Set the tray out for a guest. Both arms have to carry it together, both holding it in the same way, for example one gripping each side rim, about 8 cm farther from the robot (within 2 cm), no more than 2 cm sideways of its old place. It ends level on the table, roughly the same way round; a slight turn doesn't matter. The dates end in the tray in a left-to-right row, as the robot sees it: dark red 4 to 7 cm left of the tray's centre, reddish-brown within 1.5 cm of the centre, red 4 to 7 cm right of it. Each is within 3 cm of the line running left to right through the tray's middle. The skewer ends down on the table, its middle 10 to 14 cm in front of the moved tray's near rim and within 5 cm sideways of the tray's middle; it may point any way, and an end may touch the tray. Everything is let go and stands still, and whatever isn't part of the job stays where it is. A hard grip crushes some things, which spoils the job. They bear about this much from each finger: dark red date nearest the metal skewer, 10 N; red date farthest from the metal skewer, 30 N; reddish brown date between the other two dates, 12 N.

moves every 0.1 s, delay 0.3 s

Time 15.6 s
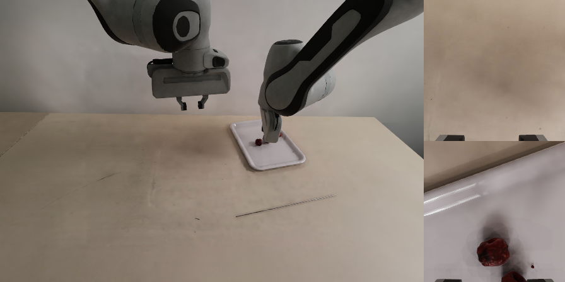C540 R548603384499600500512500599041e585469314 L488571372498600499597502524034e439452289

hold
hold
hold
R495507501
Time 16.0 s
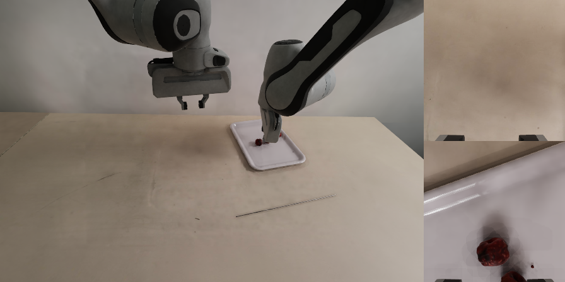C540 R548603384500600500512500599041e585470314 L488570372499600499597501524034e439452289

R490513501
R489521501
R494522501
R499517502
R501512502
R500504501501500499486
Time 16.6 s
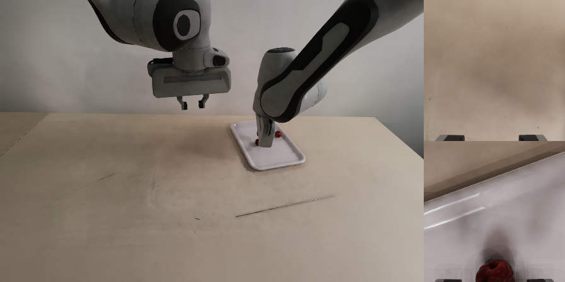C540 R545610383499600499512501599041e583473317 L488570372499600499597501524034e439452289

R500501500501500499486
hold
hold
R501494500
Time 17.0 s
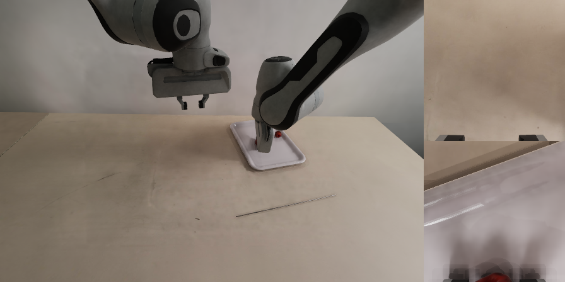C540 R545614384500600500512500599023e582476319 L488570372499600499597501524034e439452289

R500489500
R500485499
R500484499
R501491499
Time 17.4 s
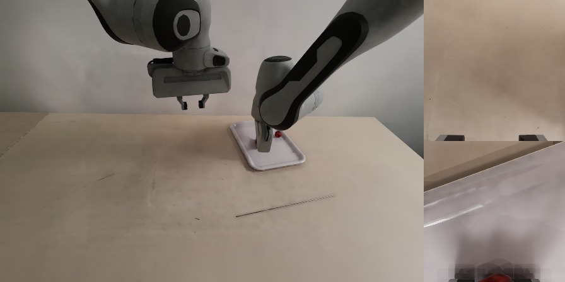C540 R545612384500600501512499599025e582475318 L488570372499600499597501524034e439452289

R500497499
R500501498
hold
hold
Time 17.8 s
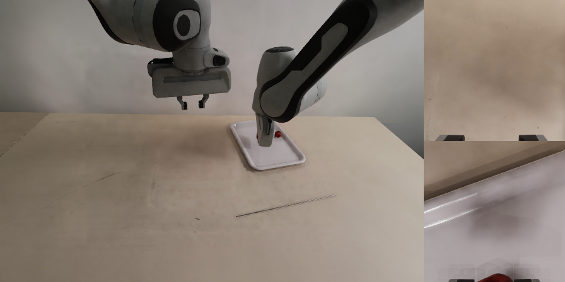C540 R545608384501600500512499599025e583472316 L488570372499600499597501524034e439452289

hold
R490500503
R480501506
R477508507
R482515506
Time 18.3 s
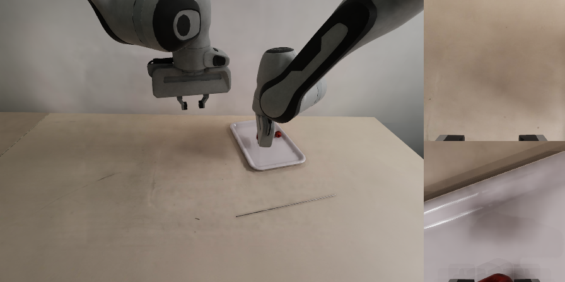C540 R544608384500600500512500599025e582473317 L488570372499600499597501524034e439452289

R494515504
R500512502
R502505501500500500517
R500502501500500500517
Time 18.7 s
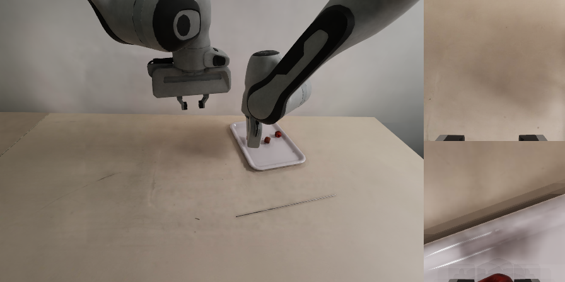C540 R536612386500600500512500599025e578476319 L488570372499600499597501524034e439452289

R499500501500500500509
hold
hold
hold
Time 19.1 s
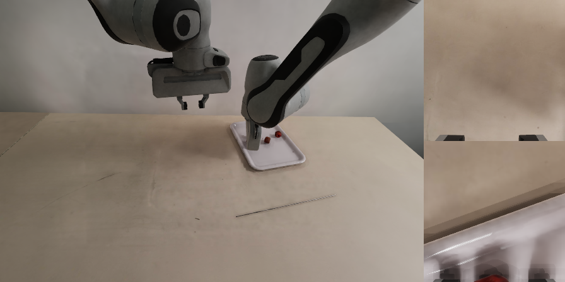C540 R537613386500600500512500599043e578478320 L488570372499600499597501524034e439452289

R500491500
R500482500
R503473499
R505471498
R516483498
R525494498
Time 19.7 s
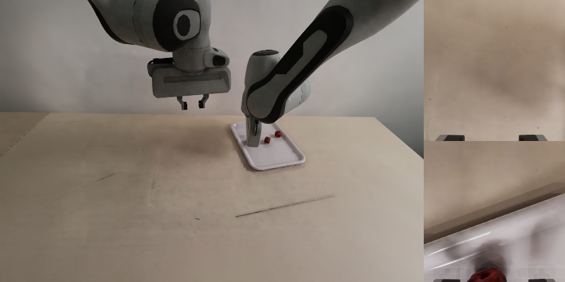C540 R537607387500600500512500599043e580475318 L488570372499600499597501524034e439452289

R535502499
R539502500
R531499499
R520499498
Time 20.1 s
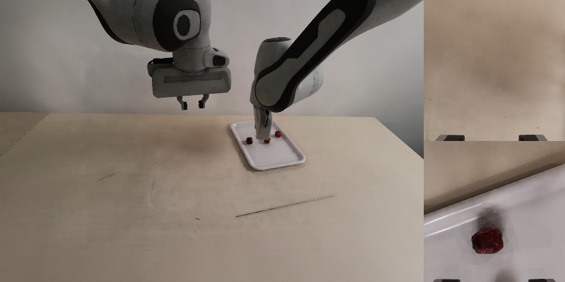C540 R547603386500600500512500599043e584470315 L488570372499600499597501524034e439452289

R506499499
hold
hold
hold
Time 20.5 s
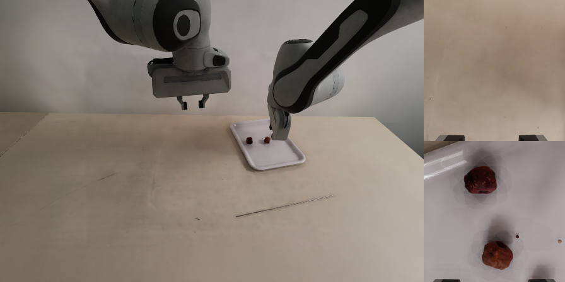C540 R556603386500600500512500599043e588469314 L488570372499600499597501524034e439452289

R496506501
R491513503
R491521504
R495524504
R500518503
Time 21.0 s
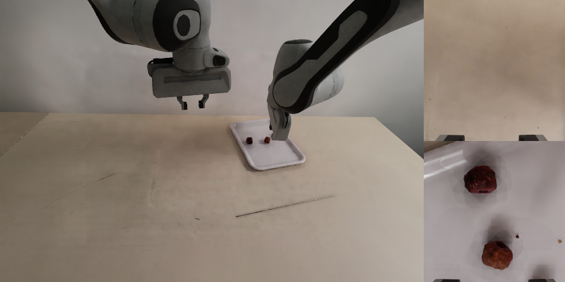C540 R554605386500600500512500599043e587471315 L488570372499600499597501524034e439452289

R500512501
R500505501501500500483
R500502501500500500483
hold
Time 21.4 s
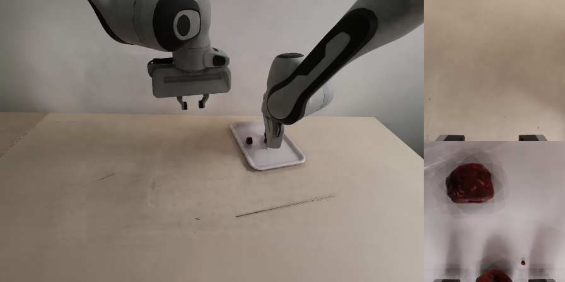C540 R553613387500600500512501599043e586476318 L488570372499600499597501524034e439452289

hold
R500496500
R500492500
R500486500
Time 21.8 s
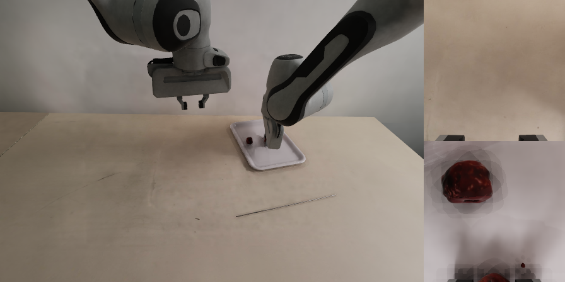C540 R553613387500600500512500599026e586476319 L488570372499600499597501524034e439452289

R500484499
R500490498
R501497498
hold
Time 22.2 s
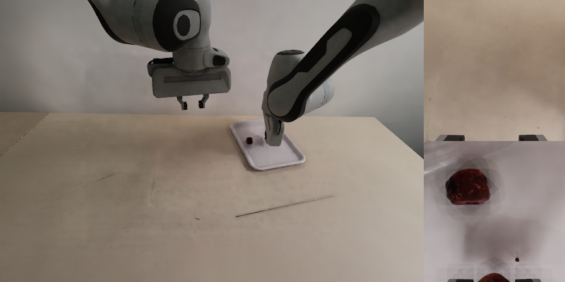C540 R553608388500600500512500599026e586474317 L488570372499600499597501524034e439452289

hold
hold
hold
R494503502
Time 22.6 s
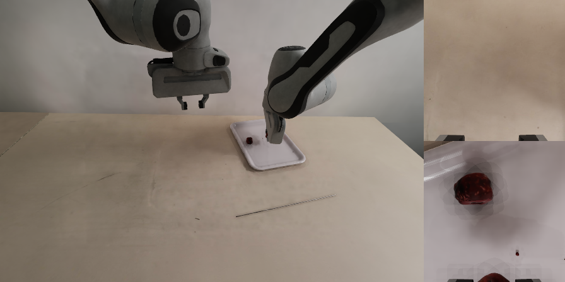C540 R553608387500600500512500599026e586473317 L488570372499600499597501524034e439452289

R489506504
R490510504
R495513502
R501511501
R501508501
R500503501501500499516
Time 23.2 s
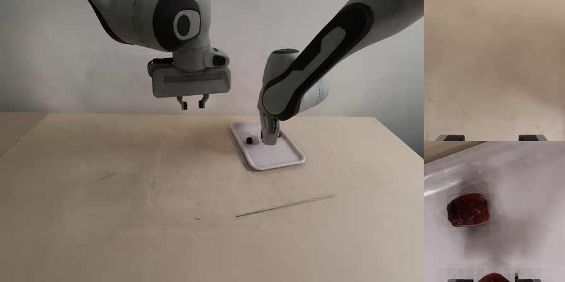C540 R550611388499600499512501599026e585476318 L488570372499600499597501524034e439452289

R500501500501500499516
R500501500501500499510
hold
hold
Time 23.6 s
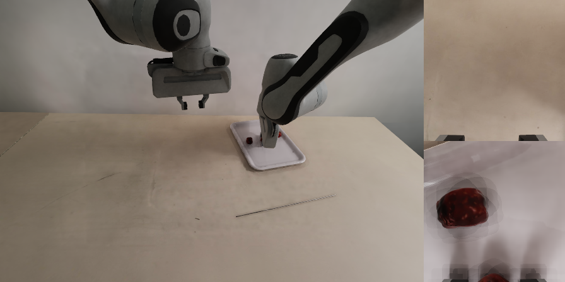C540 R550613388499600500511500599043e584477320 L488570372499600499597501524034e439452289

hold
hold
hold
hold
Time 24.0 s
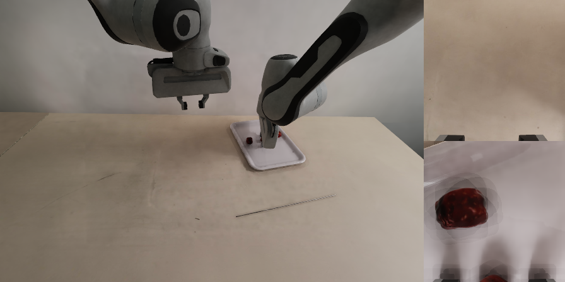C540 R550613388500600500511500599043e584477320 L488570372499600499597501524034e439452289

R500491500
R500482500
R502473500499497500500
R505471500499494500500
R516483505499492501500
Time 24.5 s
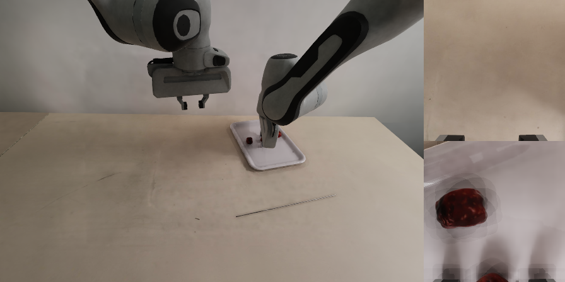C540 R550610389500600501512499599043e584475318 L488570372499600499597501524034e439452289

R524495509499491501500
R533503514499490501500
R535502517499488501500
R528500514499490500500
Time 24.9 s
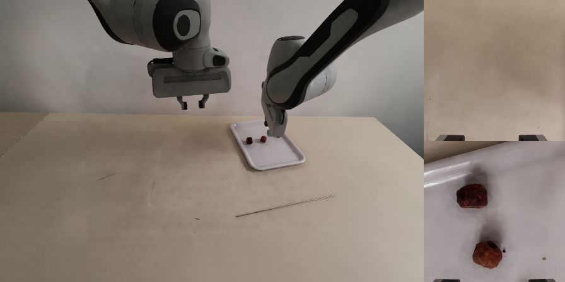C540 R556602391501600500500500600043e588471315 L488570372499600499597501524034e439452289

R519501510500494501500
R505501504500497500500
hold
hold
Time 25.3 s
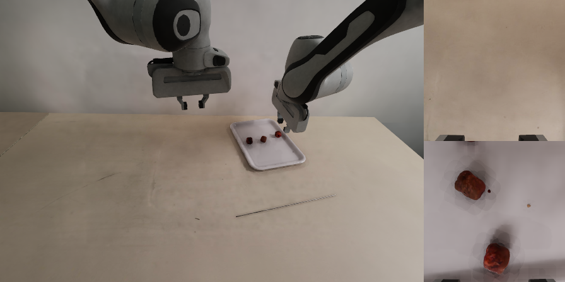C540 R568603396500600500487500599043e594473315 L488570372499600499597501524034e439452289

hold
hold
hold
hold
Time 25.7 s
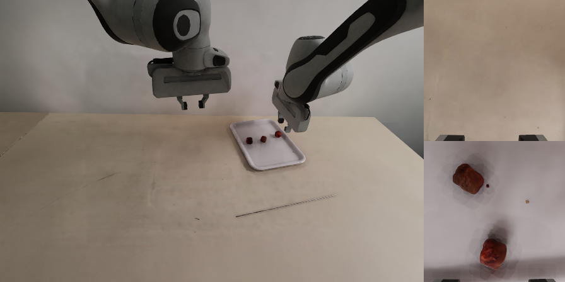C540 R568603397500600500486500599043e595474315 L488570372499600499597501524034e439452289

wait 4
R495507499500496501500
R491514498500492501500
R491521499500494500500
R495523501500497499500
R499517502
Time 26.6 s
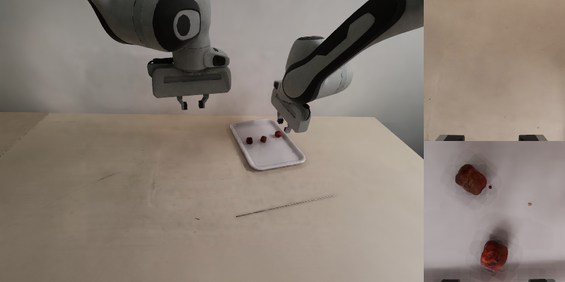C540 R566606396499600500480500598043e595476316 L488570372499600499597501524034e439452289

R500512501
R501505501501500500479
R500502501501500500479
R499500501501500500494
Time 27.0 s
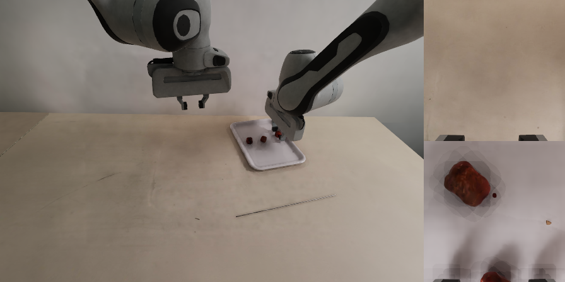C540 R565613396500600499477501597043e594480319 L488570372499600499597501524034e439452289

hold
R500496500
R500491500
R500485499
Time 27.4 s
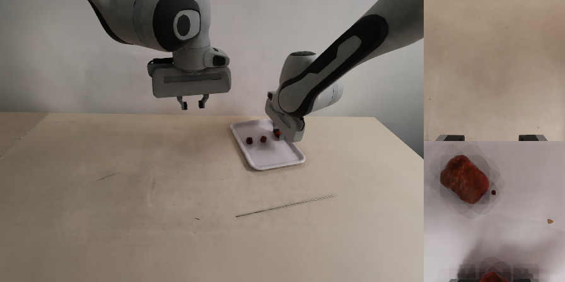C540 R565613396499600500477500597024e594480319 L488570372499600499597501524034e439452289

R500483498
R500490498
R500498499
hold
